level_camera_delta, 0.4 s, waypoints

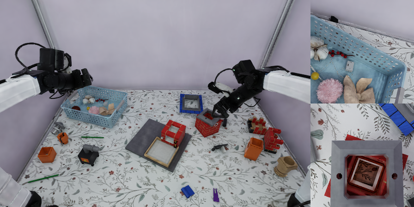R 274 522 582, -36 87 33, 69 1 72, 94. L -317 420 647, 12 57 81, 95 -30 6, 94. Camera 678, 0 64 77, 100 1 0

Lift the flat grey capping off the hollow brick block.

R485531519503502500500 L500500500
